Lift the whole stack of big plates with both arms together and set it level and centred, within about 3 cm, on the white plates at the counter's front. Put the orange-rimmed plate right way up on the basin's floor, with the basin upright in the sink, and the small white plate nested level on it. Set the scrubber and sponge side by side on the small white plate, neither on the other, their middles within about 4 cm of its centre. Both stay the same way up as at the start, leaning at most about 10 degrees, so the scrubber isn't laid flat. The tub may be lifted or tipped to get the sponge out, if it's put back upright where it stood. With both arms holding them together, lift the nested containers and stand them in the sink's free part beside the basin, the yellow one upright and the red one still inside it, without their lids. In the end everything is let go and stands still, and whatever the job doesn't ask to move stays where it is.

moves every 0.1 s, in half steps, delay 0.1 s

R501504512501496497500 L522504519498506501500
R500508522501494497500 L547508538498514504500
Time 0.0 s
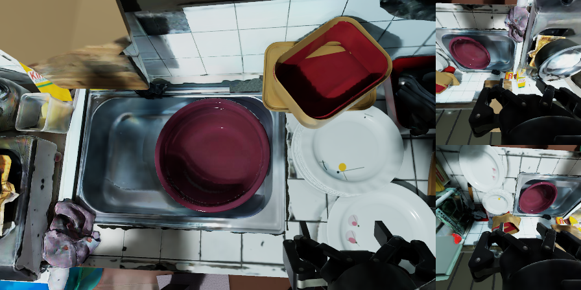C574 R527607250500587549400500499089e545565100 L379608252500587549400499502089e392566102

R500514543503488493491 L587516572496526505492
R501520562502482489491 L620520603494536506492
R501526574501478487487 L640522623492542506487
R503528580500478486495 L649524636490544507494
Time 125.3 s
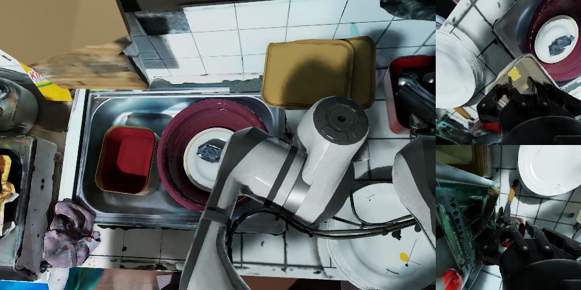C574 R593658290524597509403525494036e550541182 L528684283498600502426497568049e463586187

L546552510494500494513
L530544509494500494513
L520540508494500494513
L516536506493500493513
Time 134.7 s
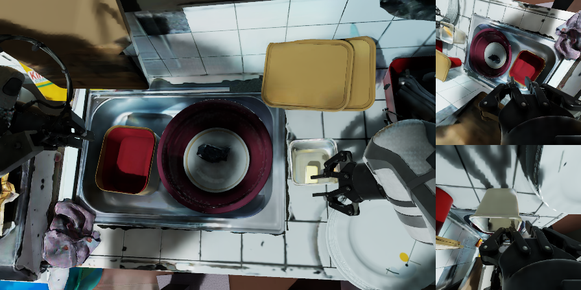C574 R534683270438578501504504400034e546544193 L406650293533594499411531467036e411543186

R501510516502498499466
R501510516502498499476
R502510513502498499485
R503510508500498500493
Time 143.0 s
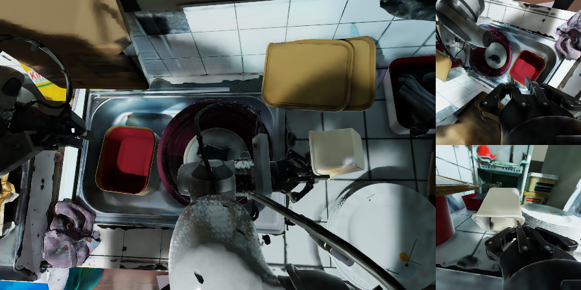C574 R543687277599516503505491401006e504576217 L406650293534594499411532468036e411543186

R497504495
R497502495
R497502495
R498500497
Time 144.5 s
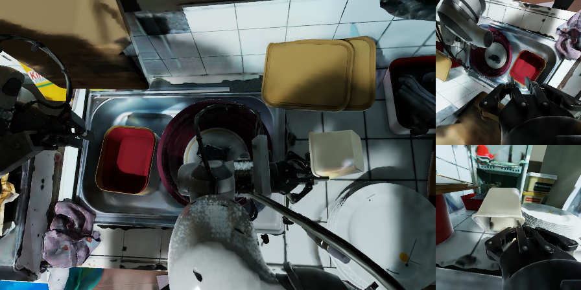C574 R543688276599515502503491401006e504576217 L406650293534594499411532468036e411543186

R526446485500498524494
R517426482500496536494
R502414477499494544494
R490410471496492551494
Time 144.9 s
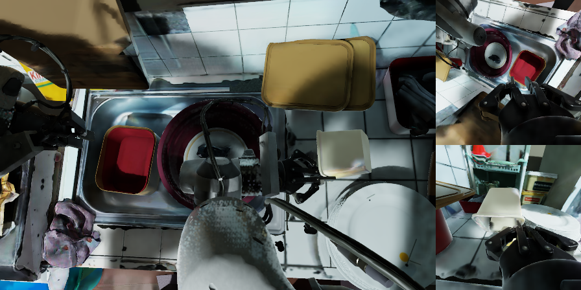C574 R545682276597523501503493400006e509568213 L406650293534594499411532468036e411543186

R470418462491488559494
R454430456489482563494
R438438455489478565494
R431444455489476565494
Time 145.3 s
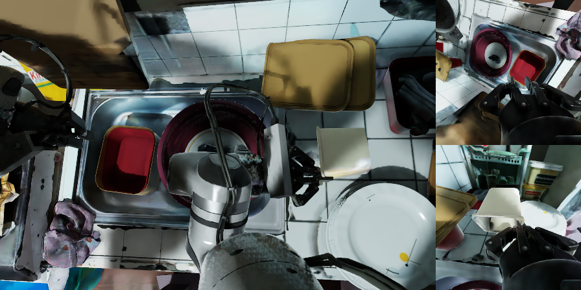C574 R538669273586551503508493401006e522551197 L406650293534594499411532468036e411543186

R427448455489476565494
R425450456490476564494
R423458458490476564494
R419466458493474565494
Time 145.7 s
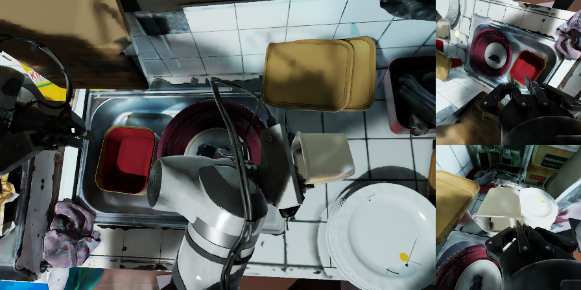C574 R526663268569572506517492402006e531542183 L406650293534594499411532468036e411543186

R416478458488470561494
R413486457483466557494
R408500456479462555494
R402508458479460555494
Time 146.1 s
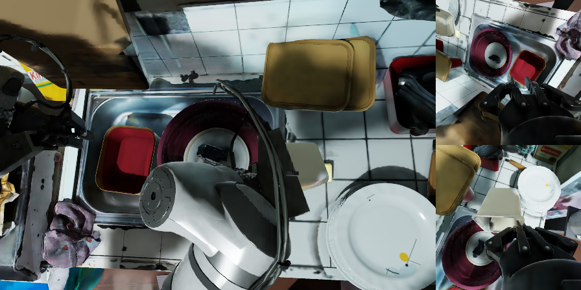C574 R510659262540592505531492405006e539538171 L406650293534594499411532468036e411543186

R398516460480460552494
R398518460480460552494
R398518463481460551494
R399516464482460553494
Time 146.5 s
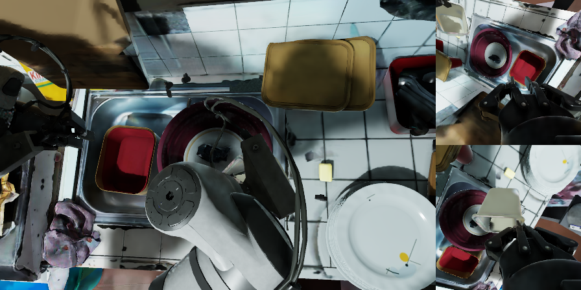C574 R496661255517598498546490412006e541538168 L406650293534594499411532468036e411543186

R399516464482462553494
R400518466482462553494
R408526463484462552494
R417532462484464552494
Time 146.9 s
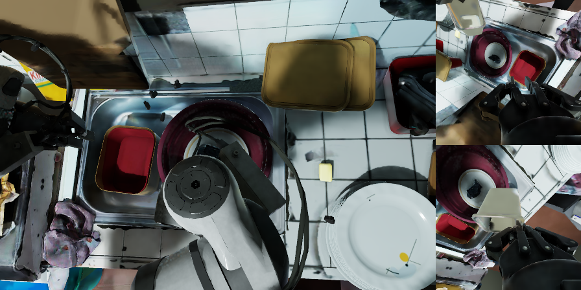C574 R479662248492599486561494421006e541538169 L406650293534594499411532468036e411543186

R432540452480462545494
R445546443476460540494
R460552430474458537494
R465554422471458536494
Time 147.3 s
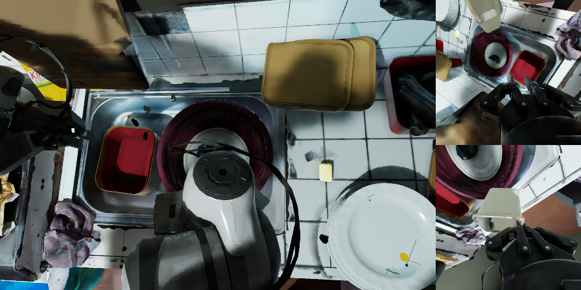C574 R468666237473591469574499433006e537539173 L406650293534594499411532468036e411543186

R474552433475464531494
R479552444478468529494
R488546472489478519494
R494544494496484512494
